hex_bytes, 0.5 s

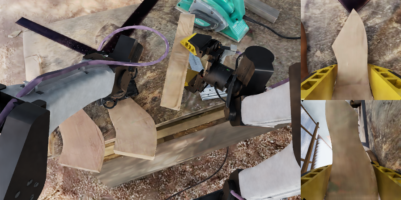R 89 449 377, -78 9 62, -4 98 -19, 85. L -95 573 343, -15 91 40, 93 0 36, 62. Camera 595, 1 87 48, 100 -1 0

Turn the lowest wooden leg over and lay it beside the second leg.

80080080080080080087B8407DA78D7FE8037FF015
